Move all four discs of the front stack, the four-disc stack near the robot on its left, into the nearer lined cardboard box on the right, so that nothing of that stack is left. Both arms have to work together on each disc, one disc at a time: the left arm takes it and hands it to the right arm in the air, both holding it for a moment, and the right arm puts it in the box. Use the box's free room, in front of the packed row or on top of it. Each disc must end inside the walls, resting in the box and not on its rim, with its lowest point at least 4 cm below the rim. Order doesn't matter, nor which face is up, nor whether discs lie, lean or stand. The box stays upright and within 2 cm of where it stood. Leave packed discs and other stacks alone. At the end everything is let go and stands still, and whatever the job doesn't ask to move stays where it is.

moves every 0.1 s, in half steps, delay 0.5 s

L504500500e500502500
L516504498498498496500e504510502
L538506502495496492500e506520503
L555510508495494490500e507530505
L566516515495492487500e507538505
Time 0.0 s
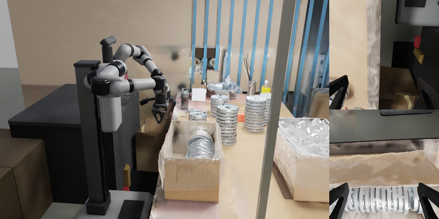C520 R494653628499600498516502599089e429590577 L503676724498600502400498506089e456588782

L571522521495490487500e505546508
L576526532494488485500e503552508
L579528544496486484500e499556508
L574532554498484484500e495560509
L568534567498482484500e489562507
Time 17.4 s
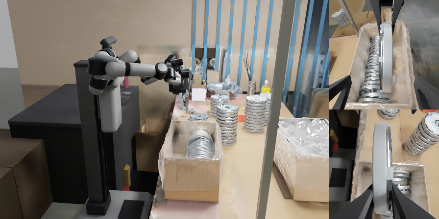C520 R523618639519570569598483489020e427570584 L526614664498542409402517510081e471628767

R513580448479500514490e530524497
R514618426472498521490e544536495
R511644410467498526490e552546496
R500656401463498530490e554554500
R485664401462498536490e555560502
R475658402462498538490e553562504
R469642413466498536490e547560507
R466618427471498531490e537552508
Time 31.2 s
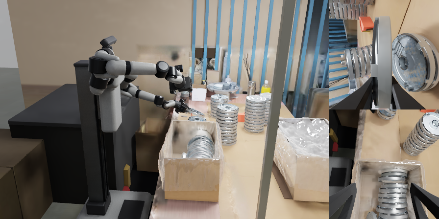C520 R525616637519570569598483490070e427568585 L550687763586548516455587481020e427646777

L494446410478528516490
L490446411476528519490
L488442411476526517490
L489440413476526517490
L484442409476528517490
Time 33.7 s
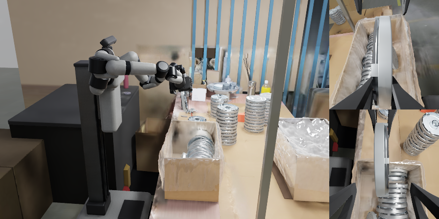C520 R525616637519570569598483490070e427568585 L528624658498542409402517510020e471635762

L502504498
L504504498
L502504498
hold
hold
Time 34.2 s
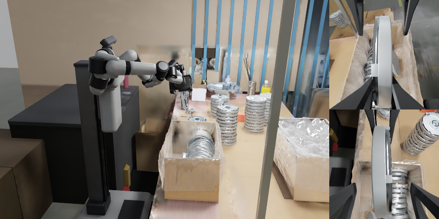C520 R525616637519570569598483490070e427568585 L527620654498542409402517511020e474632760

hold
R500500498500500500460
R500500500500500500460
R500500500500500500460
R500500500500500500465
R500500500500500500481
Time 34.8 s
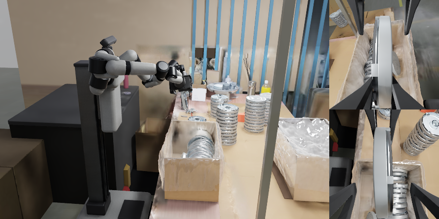C520 R525616637519570569598483490070e427568585 L527621653498542409402517510020e474632760

R500500500500500500481
R500500500500500500481
hold
hold
hold
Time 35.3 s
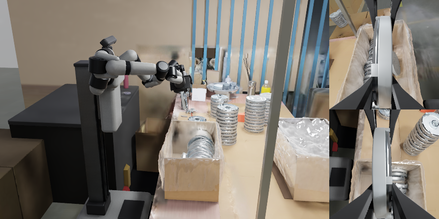C520 R525616637520570569598483489020e427568585 L527621653498542409402517510020e474632760

hold
L502498500500500500525
L502498500500500500525
L500500500502500500522
L500502502502500500505
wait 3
L498472538500500502540
L496442577500500502540
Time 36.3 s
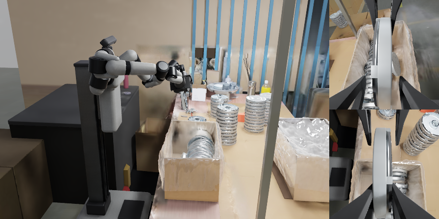C520 R525616637520570569598483489020e427568585 L528620653498542409402517510042e474631760

L501452562502498498526
L492492515502502500507
L487508495
L492500499
L494498499
L494498499
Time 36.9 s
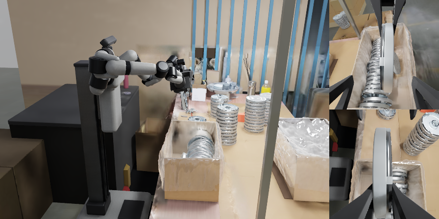C520 R525616637520570569598483489020e427568585 L529611664501542409402519508080e473630763

L496498498
L496500498
hold
hold
hold
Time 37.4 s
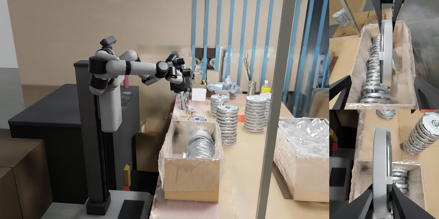C520 R525616637520570569598483489020e427568585 L528613663499543409402517509081e473629765

R501510494498500502490e504502500
R505540475491500507490e514510499
R513580450481500514490e530522497
R511622432472500523490e544534497
R503646419467500528490e550544499
R495658412463500532490e554550500
R486660407461500534490e555554504
R476654410462498536490e553558506
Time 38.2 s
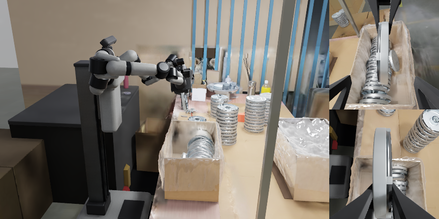C520 R527622632518575564598485491020e430571585 L528613663498542409402517510081e473629765

R469636421465498534490e547556507
R467614433471498529490e537550508
R470586449476498525490e529538509
R483550470486498516490e519524506
R495518490494500505490e508510503
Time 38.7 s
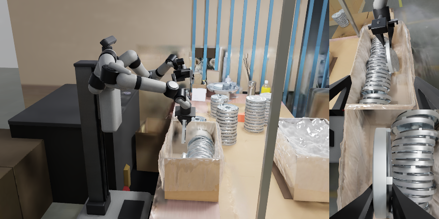C520 R525661609494593536599510491020e441581585 L528613663498542409402517510081e473629765

hold
R504498496
R504496496
R502496498
R502498496
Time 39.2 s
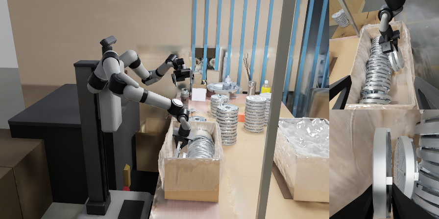C520 R518680598477595521596526490020e448590586 L528613663498542409402517510081e473629765

R504498498
hold
hold
R502508498
R500520498
R500530500
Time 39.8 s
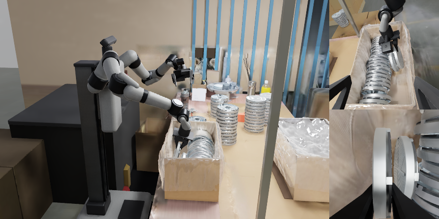C520 R518680598477595521596526489020e448591586 L528613663498542409402517510081e473629765

R500532502
R498534504
R500530504
R500530504
R500530504
R500530504
R500530504
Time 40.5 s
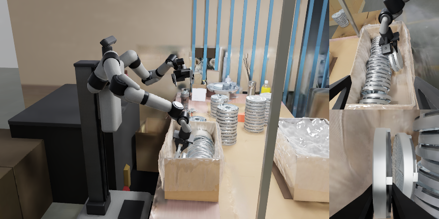C520 R518685597477595520596526488020e449593587 L528613663498542409402517510081e473629765

R501524506
R500520504
R500516504
R500516504
R500512504500498500514
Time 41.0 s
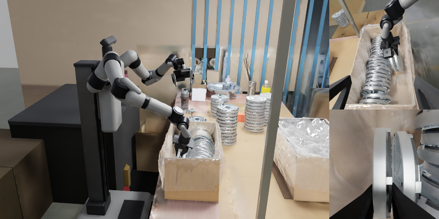C520 R519691597477595520596526488020e450597587 L528613663498542409402517510081e473629765

R500510504500498500513
R500510504502498500512
R496508504
R496508504
R494508505
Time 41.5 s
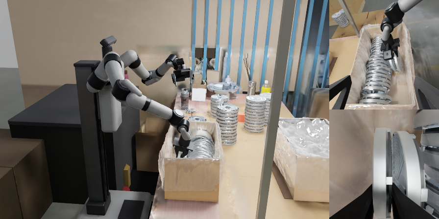C520 R519694597477595520596526488020e451598588 L528613663498542409402517510081e473629765

R496508502
R500490500
R506470495
R515428490
R520392484
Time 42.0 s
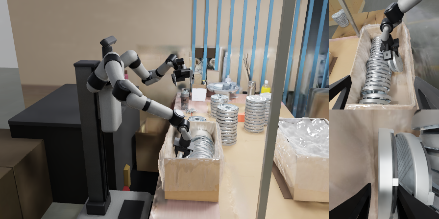C520 R519694597477595519596525488031e452598588 L528613663498542409402517510081e473629765

R521370494
R513372507
R505384524506502495500
R503390532511502491500
R501400548518502484539
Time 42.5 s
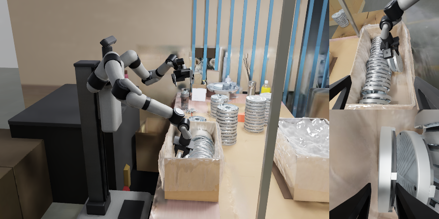C520 R520686596476595520596527489031e450595587 L528613663498542409402517510081e473629765

R502406558524502479539
R505410566527504475526
R507408566527504475506
R505408568527502475500
R505408568529500473500
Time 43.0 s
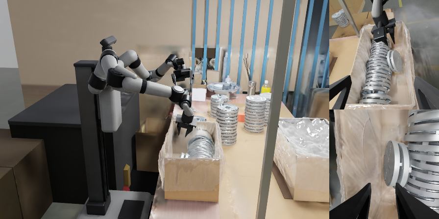C520 R522658603482594527597521491045e443582586 L528613663498542409402517510081e473629765

R503408570529500473500
R505410568529502475500
R505408570529502475500
R503408570527502475500
R500442542516500484500
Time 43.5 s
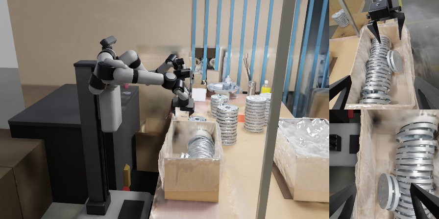C520 R524637621502586551600502492070e434574584 L528613663498542409402517510081e473629765

R499476512505500493500
R500494500
R498496500
R498496500
R498496500
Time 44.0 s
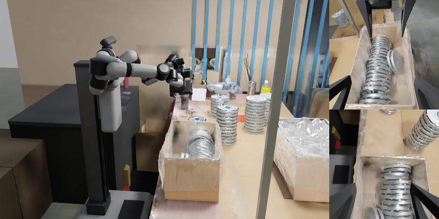C520 R525619636518571568598485489070e428570584 L528613663498542409402517510081e473629765

hold
hold
hold
L511510507502496500500e498500502
L539538524508486501500e491504507
L578582556516470500500e482508516
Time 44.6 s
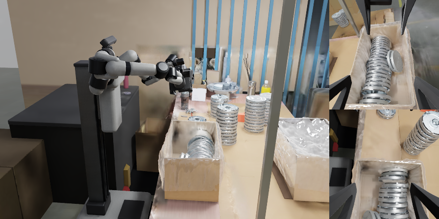C520 R525617637520570569598484489070e427569584 L528613663498542409402517510081e472629765

L613628595526456501500e470512523
L625670633538448502500e463514530
L617694669546446501500e457512533
L596706699554448500500e453510535
L567716728562450501500e451508535
L534704746567456503500e451504533
L504682747569464505500e453502531
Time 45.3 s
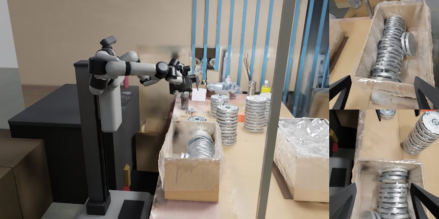C520 R525617636520570569598484489070e426569584 L546634679520556420402517488081e467631769

L481654737569472505500e459498527
L464620713563482503500e462496524
L459588679553488504500e468494520
L463560639541492504500e477494514
L477532585526496501500e487496509
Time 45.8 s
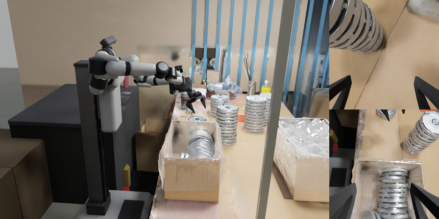C520 R525617636520570569598484489070e426569584 L560683735542586472412531463081e457633776

L494508537512500499500e496498502
L501498514
L503498510
L505496512
L505496510
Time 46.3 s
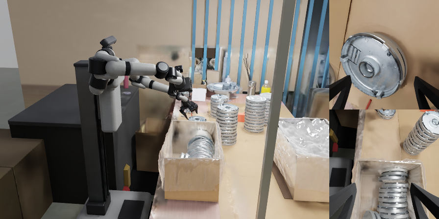C520 R525617636520570569598484489070e426569584 L551705773539591512414541469081e450632780

L503498512
L503498508
L503498506
L502498504
hold
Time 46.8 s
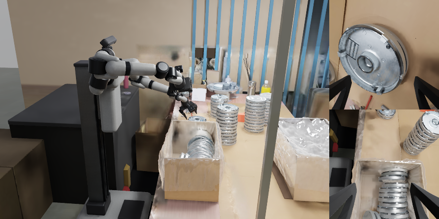C520 R525617636520570569598484489070e426569584 L551705773539591512414541470081e449632781

hold
hold
hold
L502518502
L504538504
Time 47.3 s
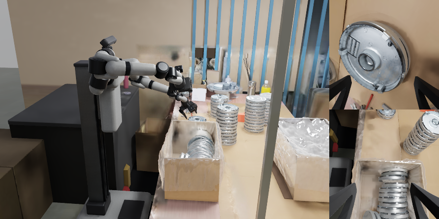C520 R525617636520570569598484489070e426569584 L551705774539591513414542470081e449633780

L502550504
L501552490
L501538492
L501524492
L503514492
L501516494
L493522493
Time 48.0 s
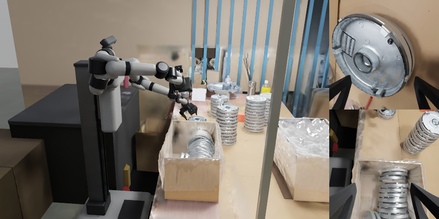C520 R525617636520570569598484489070e426569584 L552712777540591515414542471081e450635778

L487526487
L476526484501500492485
L464528482504500485485
L456532481506500483480
L456536483506500481490
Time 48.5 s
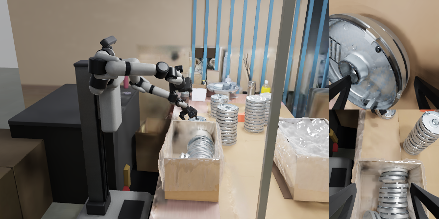C520 R525617636520570569598484489070e426569584 L552716777540590515415543470081e450638776

L460534484506500479486
L460536484506500479491
L462534484507500475488
L464534484507500473492
L468536481505500473491
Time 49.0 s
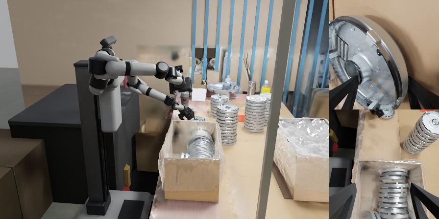C520 R525617636520570569598484489070e426569584 L551716776558579521425561475057e444643776

L470536485507498473494
L472534487507498471493
L474532487507500471500
L483506490501500488490
L489480493496498502492e470508497
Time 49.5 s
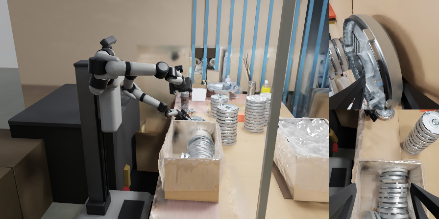C520 R525617636520570569598484489070e426569584 L548716775579555527447583484041e435650772

L497460494495500507467e469500507
L504446500498500504469
L502436500498500504474
L494432499499500506479
L494456497498500502480
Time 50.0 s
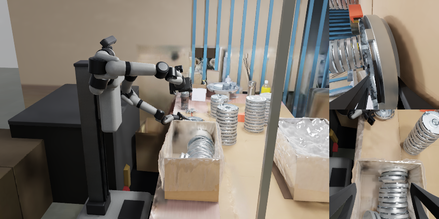C520 R525617636520570569598484489070e426569584 L547714773588537530465593488031e431656767

L502480498498500500480
hold
hold
L500498496
L500498496
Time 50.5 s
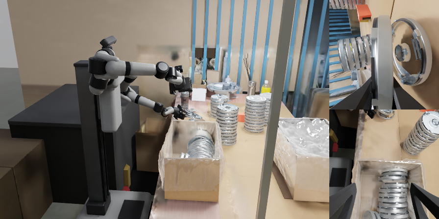C520 R525617636520570569598484489070e426569584 L547699774587538530463592489021e426653771

L500496498
hold
hold
hold
hold
L506478463491510507490
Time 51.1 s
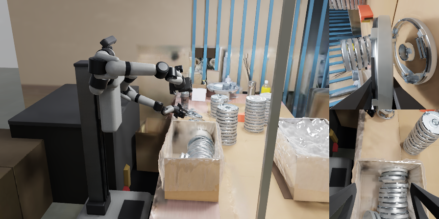C520 R525617636520570569598484489070e426569584 L547699774587539530463592488021e426652772

L510456428482522516490
L517436410478528516490
L513438414480528516490
L504446407476528519490
L504444409476528519490
L503440411478528516490
L500440409478528516490
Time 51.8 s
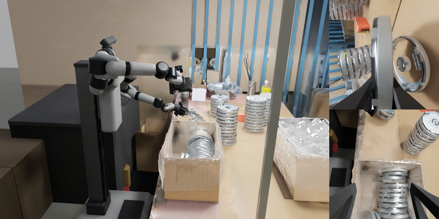C520 R525617636520570569598484489070e426569584 L548692763586549516454587481021e426649775

L496440408478528516490
L494438410478526516490
L493436412477526514490
L491434412475526515490
L486436411476528517490
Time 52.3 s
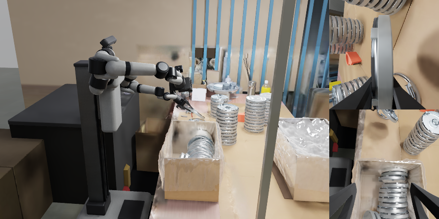C520 R525617636520570569598484489070e426569584 L549679740576563484435572476020e430643780

L484434409475528515490
L480434408475528515490
L478436410474526517490e548484493
L477434412474526517490e549482491
L479436418476526517490
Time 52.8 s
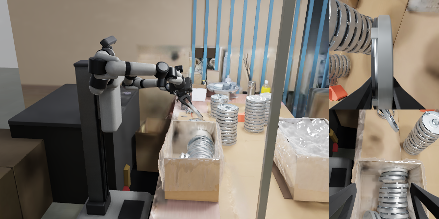C520 R525617636520570569598484489070e426569584 L546665718558568455419555480020e438640780

L479440420476524519490
L477438416476526519490
L477436414474526517490
L479436416474526517490
L477438416474526519490e554490464
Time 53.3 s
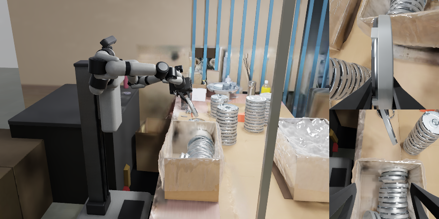C520 R525617636520570569598484489070e426569584 L539650695533562429408538490020e449638777

L477436414476526519490e556488460
L484438421487514507490
L484442423494504501490
L487450433
L488452441
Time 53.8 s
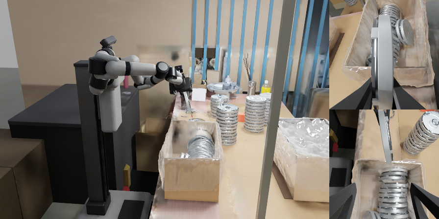C520 R525617636520570569598484489070e426569584 L532636674505548412402520505020e461638769

L495464456e530476481
L496472466e525476487
L500486482
L505498493
L506502497
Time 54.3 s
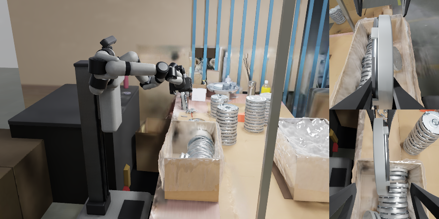C520 R525617636520570569598484489070e426569584 L528624657497543410402515510020e471635761

L504502498
L504502498
L504502498
hold
hold
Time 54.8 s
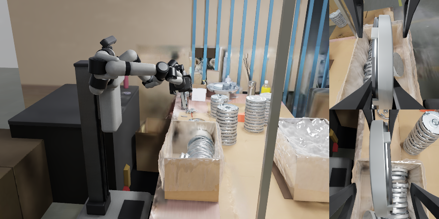C520 R525617636520570569598484489070e426569584 L527620652498543410402517511020e475632759

hold
hold
R500500500500500500460
R500500500500500500460
R500500500500500500460
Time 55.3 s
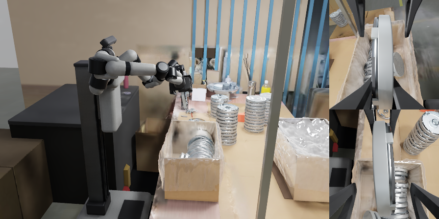C520 R525617636520570569598484489070e426569584 L527620652498543410402517510020e475632758

R500500500500500500465
R500500500500500500480
R500500500500500500481
R500500500500500500481
hold
hold
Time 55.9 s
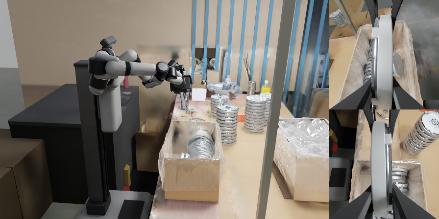C520 R525617636520570569598483488021e426569584 L527620652498542409402517510020e475632758

hold
hold
L500500500500500500525
L500500500500500500525
L500500500500500500522
L500502502500500502505
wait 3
L498472538500500500506
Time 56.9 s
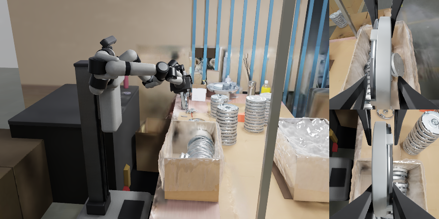C520 R525617636520570569598483488020e426569584 L527620652498542409402517510042e475632759

L496440577500500500506
L496456559
L490494515
L485510496502504504500
L492502499
L492500499
L492500499
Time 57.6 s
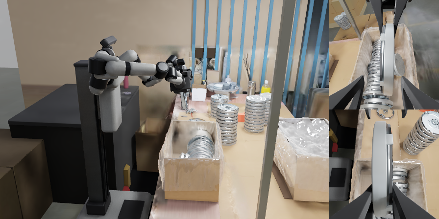C520 R525617636520570569598483488020e426569584 L529611663501542409402519507047e474630762

L494500499
hold
hold
hold
R502518498496500504490e510506499
